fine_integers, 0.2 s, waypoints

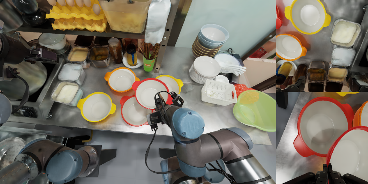R 254 -106 188, 42 10 -90, 88 23 43, 3. L 380 362 426, 48 -1 -88, 0 100 -1, 87. Camera 74 3 769, 44 -1 -90, -1 -100 0
25399,-10609,18762,17314,22303,4968,315,38030,36197,42603,-63,26380,-125,8696

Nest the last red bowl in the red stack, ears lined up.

19832,-2820,18408,18581,20961,4812,0,38031,36201,42607,-63,26379,-124,8702
